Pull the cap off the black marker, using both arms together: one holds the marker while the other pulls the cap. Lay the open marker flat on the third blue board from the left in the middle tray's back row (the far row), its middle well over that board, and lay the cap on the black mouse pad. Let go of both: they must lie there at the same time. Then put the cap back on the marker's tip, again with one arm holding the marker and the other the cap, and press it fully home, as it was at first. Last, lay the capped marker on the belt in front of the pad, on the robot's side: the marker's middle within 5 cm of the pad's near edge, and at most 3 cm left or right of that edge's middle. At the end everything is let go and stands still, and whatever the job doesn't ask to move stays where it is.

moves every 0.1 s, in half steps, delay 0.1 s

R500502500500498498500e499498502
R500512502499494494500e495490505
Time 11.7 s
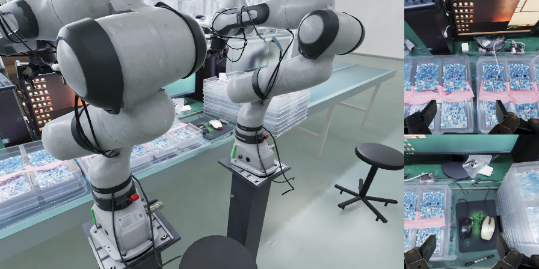C528 R510566555473589536580500561089e590513429 L369560447470587540579500561089e477514340

R499524504499486488500e489480513
R499540504498476482500e481468523
R497556507498466474500e473456533
R498570511497456468500e463444546
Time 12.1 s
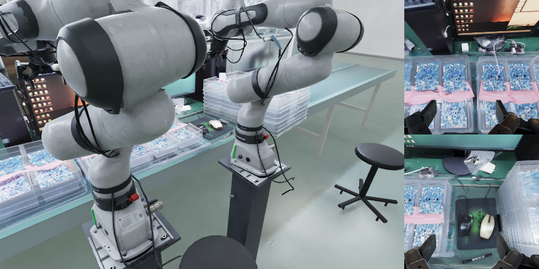C528 R510569555475591533576498565089e589511431 L369560447470587540579500561089e477514340

R499584513496448464500e454434556
R501594512495440460500e446426568
R503604512492432457500e438424578
R506612509490426457500e430422588
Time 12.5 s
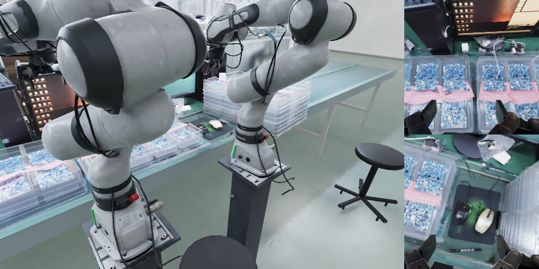C528 R510584554484596522552489585089e583502439 L369560447470587540579500561089e477514340

R507618504486422458500e424424596
R512624499482418459500e419430603
R515626492479414462500e415436610
R520626487475412465500e412444613
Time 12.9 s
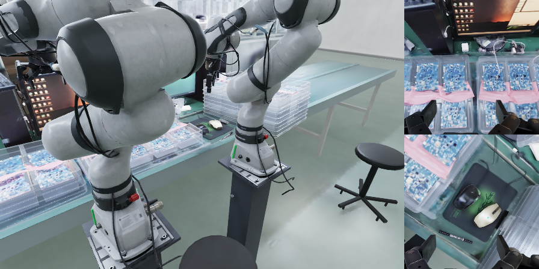C528 R512599553496599511519490598089e575494450 L369560447470587540579500561089e477514340

R523626482472412468500e410452616
R526622478469412472500e410462616
R527616473467414475500e412472615
R529608473466418479500e415480610
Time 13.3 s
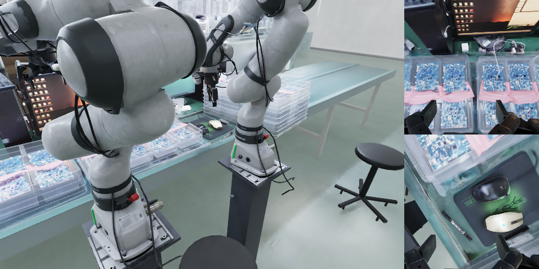C528 R517620546512599494471509595089e563487466 L369560447470587540579500561089e477514340

R528600471467422483500e420488605
R527590473468428487500e426496597
R525578476469436491500e433502590
R522566478472444494500e440506578
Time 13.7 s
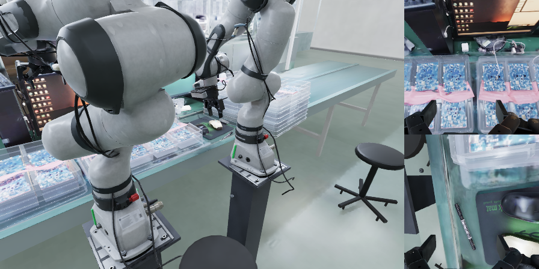C528 R521633540522596484444526579089e554485478 L369560447470587540579500561089e477514340

R517554484476452495500e450508565
R513540493481462498500e461508552
R509526502487472499500e474506537
R503514512494482501500e485504522
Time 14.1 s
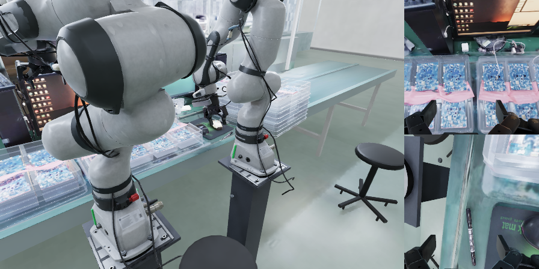C528 R524641534529593477430537561089e547486487 L369560447470587540579500561089e477514340

R500504516499488502500
R498500517502492501500
R498496517502494501500
R498496517502494501500
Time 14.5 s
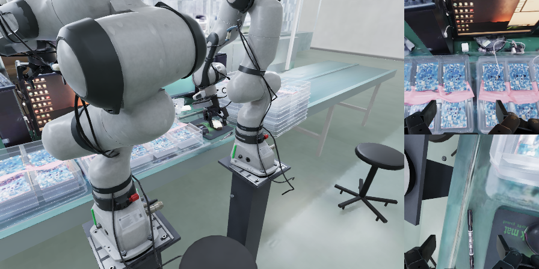C528 R525643534530592476427538557089e545486490 L369560447470587540579500561089e477514340

R498496517502494501500
R499498513
R500498508
R501500504
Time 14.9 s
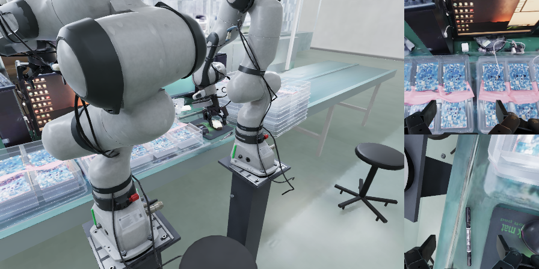C528 R524643536530593478426537555089e545486490 L369560447470587540579500561089e477514340

hold
hold
hold
hold
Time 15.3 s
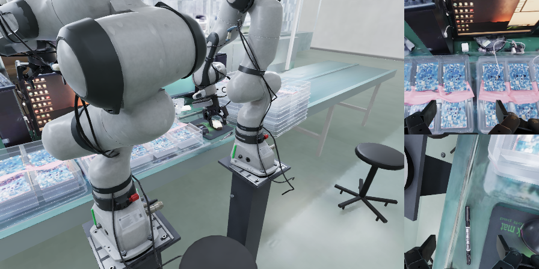C528 R524643536530593478425537555089e545486490 L369560447470587540579500561089e477514340

R501506494500500500460
R502514489500500502460
R504522483502500501460
R507526478503500503460
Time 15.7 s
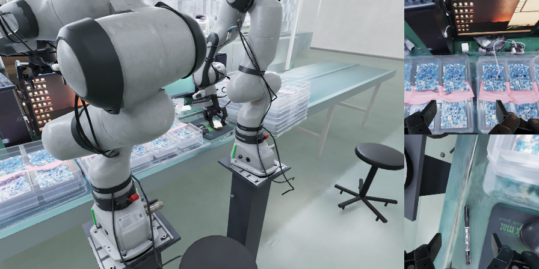C528 R524643536530593478425537555071e545487490 L369560447470587540579500561089e477514340

R508530471503500503460
R508530471503500503460
R508528471502500501460
R508528471502502501465
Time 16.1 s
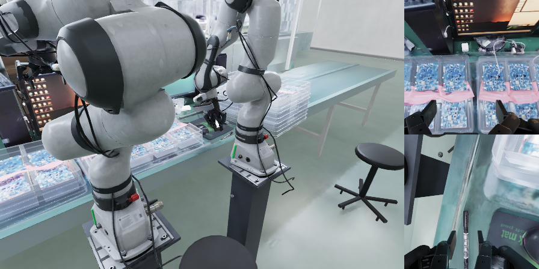C528 R524647534528594479423535554030e544487492 L369560447470587540579500561089e477514340

R508526471502502501475
R508526473504504501485
R509526477504504501495
R510524481
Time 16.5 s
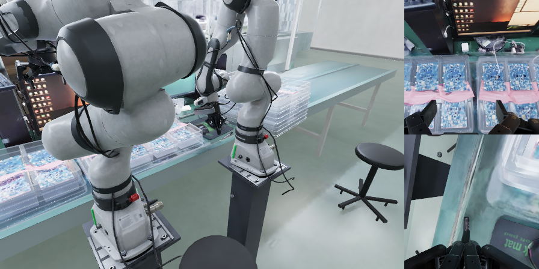C528 R525651531527594480422533553000e542487493 L369560447470587540579500561089e477514340

R510524483
R509522486501506498500
R509520488501506498500
R507518488501506498500
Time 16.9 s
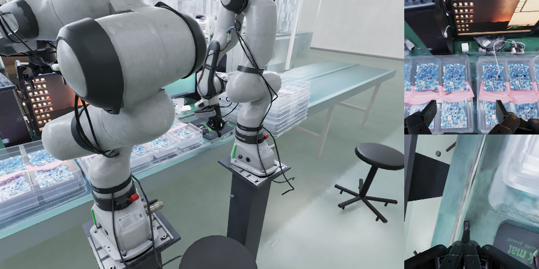C528 R526654530527594481421533553000e541488496 L369560447470587540579500561089e477514340

R508516490502506500500
R508514490502506500500
R508512492501506498500
R508510490501508498500
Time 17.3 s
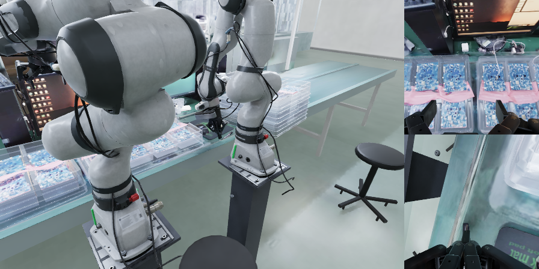C528 R526656529527594481421533552000e539489498 L369560447470587540579500561089e477514340

R508510492501508498500
R506510492502508500500
R507508494504506499500
R507508494503506497500
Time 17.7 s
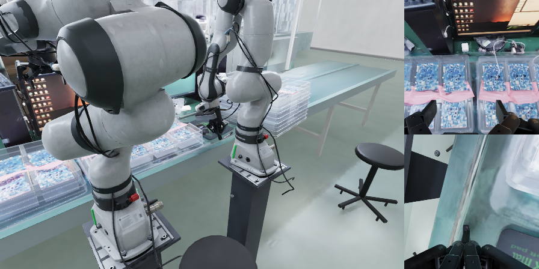C528 R526657529526594481421533552000e539490500 L369560447470587540579500561089e477514340

R509506494501506498500
R506504492501508498500
R507502494502508500500
R507502494502508500500
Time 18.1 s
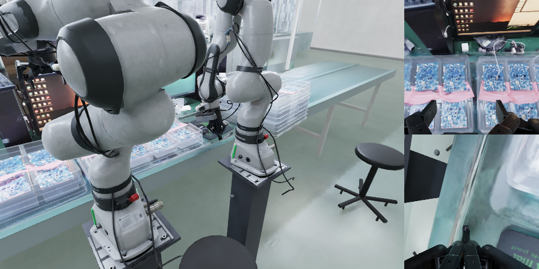C528 R527658529527594481421533552000e538490500 L369560447470587540579500561089e477514340

R507502494502506500500
R507502494502506500500
R507502494
R507500494
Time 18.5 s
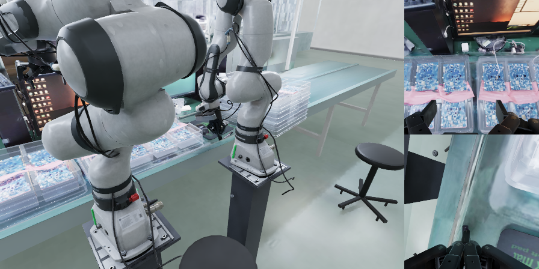C528 R527658529526595481423532555000e538490500 L369560447470587540579500561089e477514340

R507500494
R507500494
R507500494
R507500494
R507500494
R503500495
R500500498
R496500501
R491500504
R487500507
R484500510
R478500513
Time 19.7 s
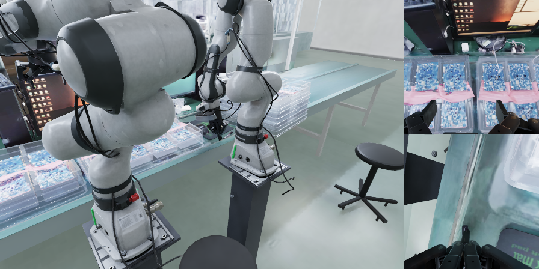C528 R527658529526595481423532555000e538490501 L369560447470587540579500561089e477514340

R475500514
R473502515
R472502513
R470500511
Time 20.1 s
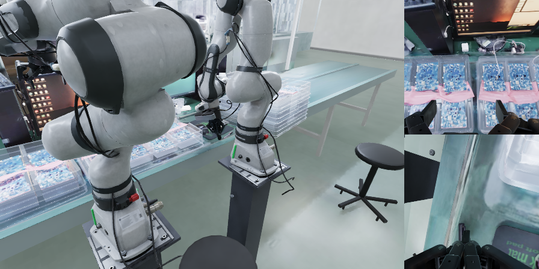C528 R526658530526595482423532555000e538490501 L369560447470587540579500561089e477514340

R469500509
R467498508
R467498508
R470482505
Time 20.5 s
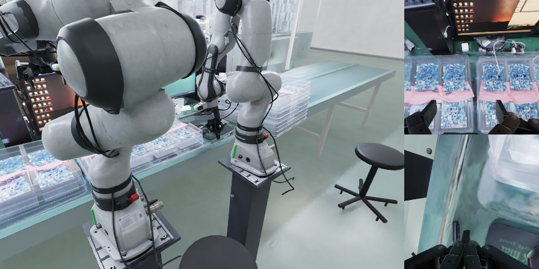C528 R524658533525595482422531555000e537490502 L369560447470587540579500561089e477514340

R474468502
R484442504494500493515
R492420508492500492515
R499408513491500490528
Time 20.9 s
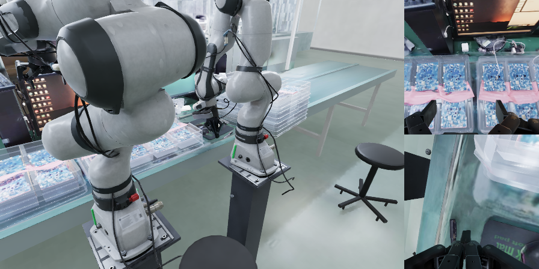C528 R523656534527595482424533556007e538490501 L369560447470587540579500561089e477514340

R501404514490498492517
R497426505491496496515
R491450498492496500507
R490468492492498500500
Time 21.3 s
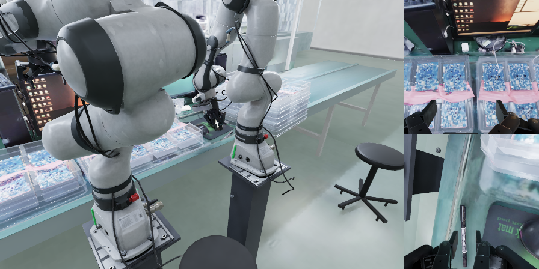C528 R524646537531593481426537556030e542487494 L369560447470587540579500561089e477514340

R491480488492498500500
R489482488492498502500
R487482489492498502500
R488484493494498501500
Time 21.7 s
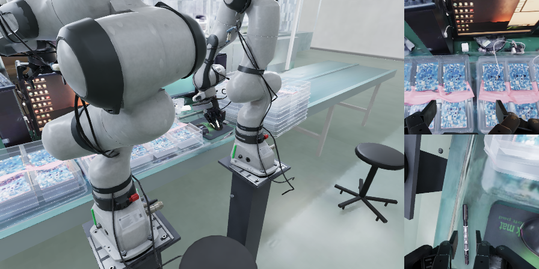C528 R525645537531593479426538555030e543487492 L369560447470587540579500561089e477514340

R488486494
R493492496
R495496497
hold
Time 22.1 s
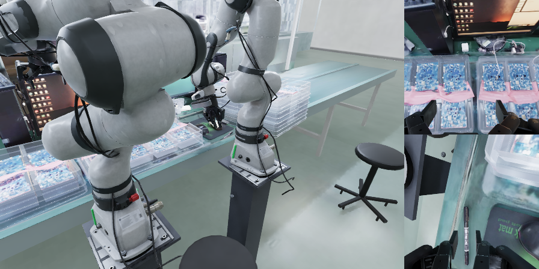C528 R523643536531592478425538554030e544487491 L369560447470587539579500561089e477514340

hold
hold
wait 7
R509508502503500503489
R515514505504500507489
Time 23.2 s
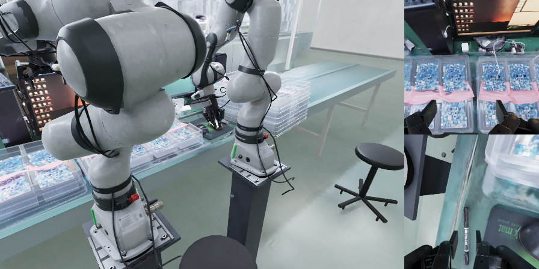C528 R523643536531592478425538554028e544487491 L369560447470587539579500561089e477514340

R526522506509500510492
R533528511512500516500
R542532515515498519500
R547532516517496521500
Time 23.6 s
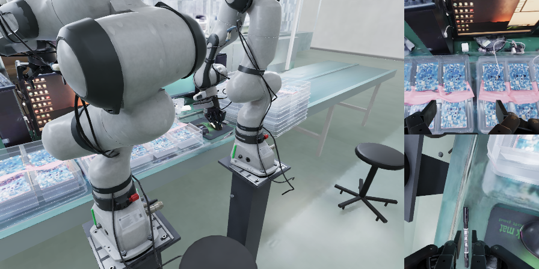C528 R525645536527594479424535555019e545487491 L369560447470587539579500561089e477514340

R549530515517496521500
R546528514517496521500
R540524511517496519500
R533520511516496517500
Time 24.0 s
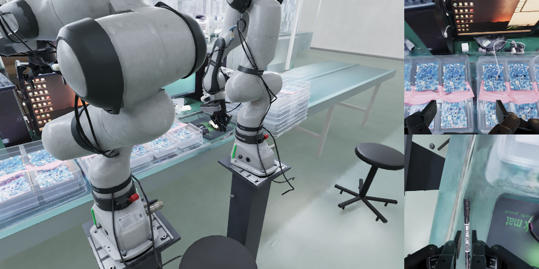C528 R532650538518597485422523558019e547487492 L369560447470587539579500561089e477514340

R522520507513494511500
R514520505508494508500
R507522503505496505500
R503524503505496503500
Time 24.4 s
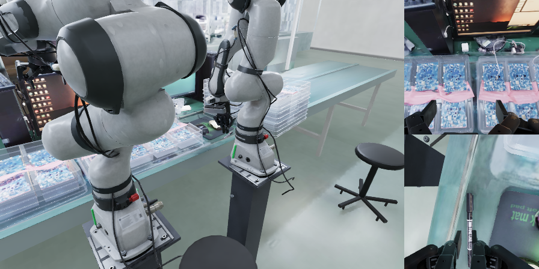C528 R534652538514598489420518558019e548487494 L369560447470587539579500561089e477514340

R505524503505496503500
R505524505
R505524505
R503524505
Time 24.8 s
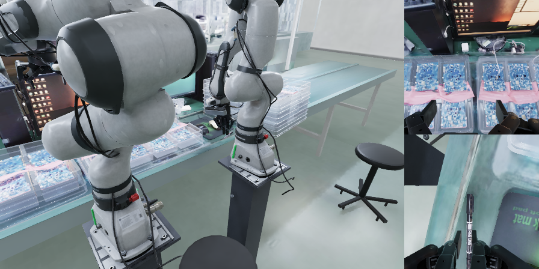C528 R535655538514598489419518556019e547488497 L369560447470587539579500561089e477514340

R501522506
R501522506
R500520508
R500520510
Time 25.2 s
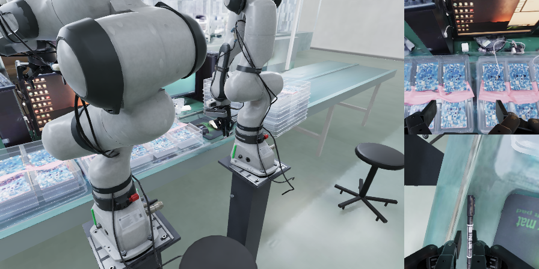C528 R535657538514598489419517556019e546489499 L369560447470587539579500561089e477514340

R500518510
R500516510
R500514510
R498514511
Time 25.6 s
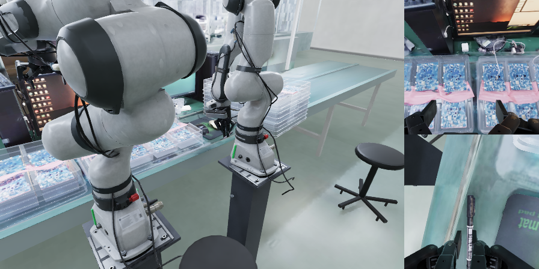C528 R535658538514598489419518556019e545489502 L369560447470587539579500561089e477514340

R498512511
R498512509
R498510509
R498510509
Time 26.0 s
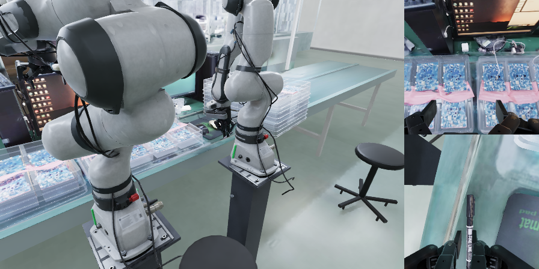C528 R536659538514598489419518556019e544490503 L369560447470587539579500561089e477514340

R498508509
R496508509
R497506507
R499506504
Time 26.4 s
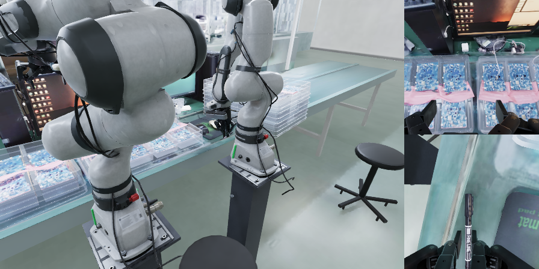C528 R535659538513599490419516556019e544490504 L369560447470587539579500561089e477514340

R500506502
R500506500
R502506500
R501506498
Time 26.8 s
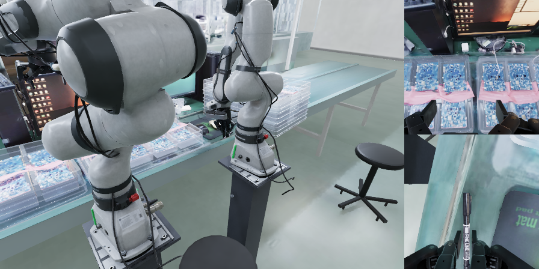C528 R535659539513599491419515557019e544490504 L369560447470587539579500561089e477514340

R501506498
R501506498
R501506498
R501506498
R501506498
R501506498498500500481
R501506498498500500481
R501506498498500500483
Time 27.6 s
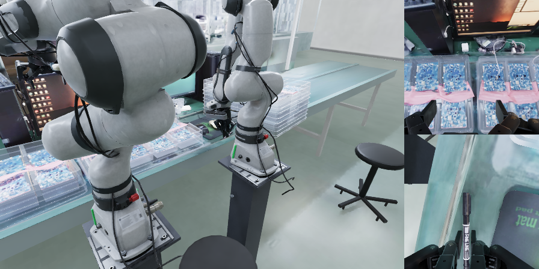C528 R535660539512599492419515557013e544490504 L369560447470587539579500561089e477514340

R503504495498500499492
R503504495498500499492
R503504495498500499492
R503504495
R503504495
R503504495
R503504495
R503504495
R503504495
R503504495
R503504495
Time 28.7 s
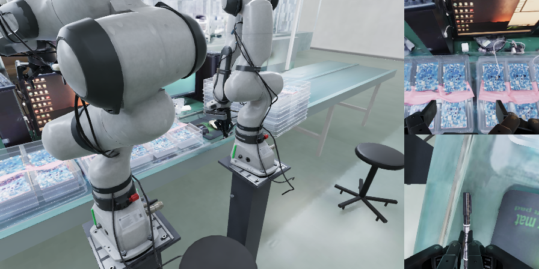C528 R535660539512599492420515558008e544490505 L369560447470587539579500561089e477514340

R503504495
R503504495
R503504495
R503504495
R503504495
R503504495
R503504495
R503504495
R503504495
R503502497498502499492
R501498498498506499492
R500498500498512499492
R499496502498520499492
R495496505498528499492
R493496506498530499492
R490496502496528499492
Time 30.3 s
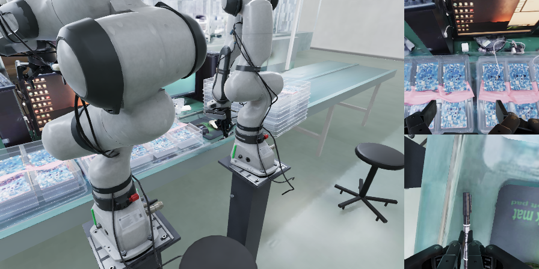C528 R535660540511599491424514564008e544490505 L369560447470587539579500561089e477514340

R500500500500500500492
R500500500500500500492
hold
R503500495
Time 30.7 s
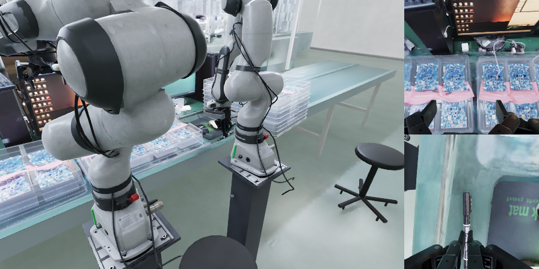C528 R535660541511599491426514566008e544491505 L369560447470587539579500561089e477514340

R503500495
R503498495
R503494495
R501494496500500500514
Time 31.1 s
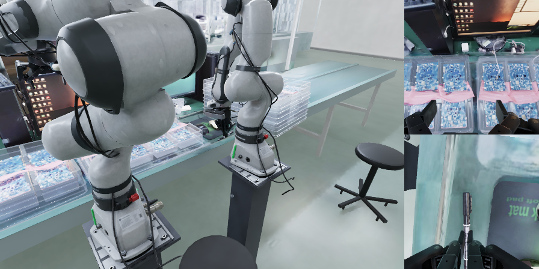C528 R535660541511599492426514566008e544491505 L369560447470587539579500561089e477514340

R501494496500500500511
R501494496500500500511
R500500500
R500500500
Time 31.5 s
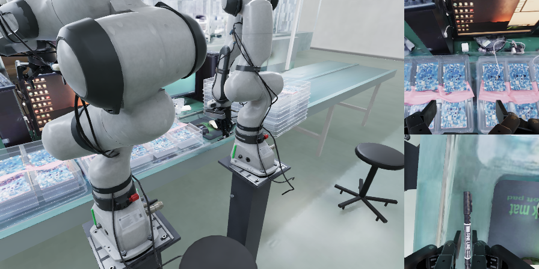C528 R535660541511599492427513567019e544490505 L369560447470587539579500561089e477514340

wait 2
R498478500
R496456501
R485438497489500490518
R471422490481500482518
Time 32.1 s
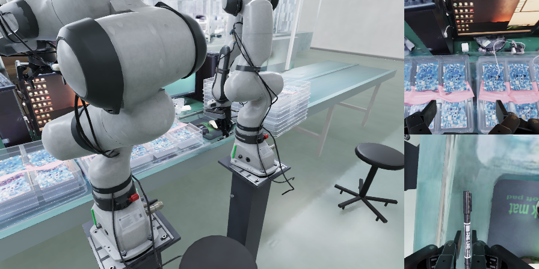C528 R535659541511599491427514567020e544490504 L369560447470587539579500561089e477514340

R456422488476498477529
R447428484476496477519
R457448483482498486511
R469466483488500493500
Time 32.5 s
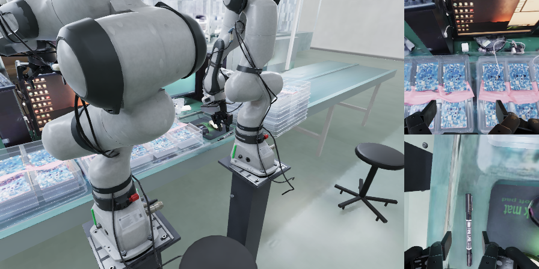C528 R531650541523595481429530564051e544488497 L369560447470587539579500561089e477514340

R482476484491502496500
R486480483493502497500
R486482483494502499500
R484482483
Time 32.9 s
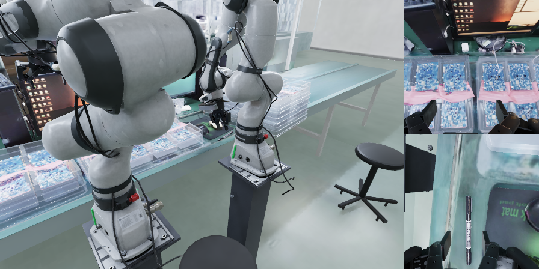C528 R531649541525595479430532563051e544488496 L369560447470587539579500561089e477514340

R485484487
R488484491
R495488495
R500492498
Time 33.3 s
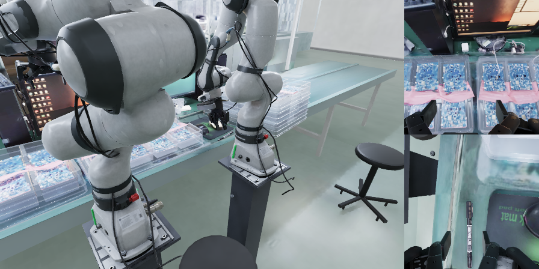C528 R529648539525594477431534564051e544488495 L369560447470587539579500561089e477514340

R504498499
R504500499
R505504497
R505504497
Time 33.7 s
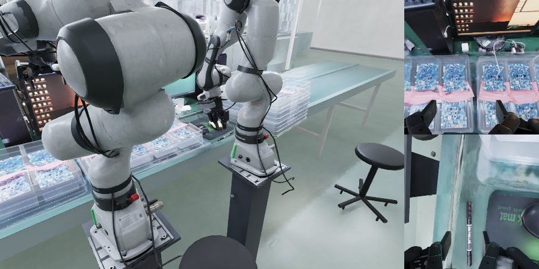C528 R528647540525594478430533563051e544487494 L369560447470587539579500561089e477514340

R505504497
R504502499
hold
hold
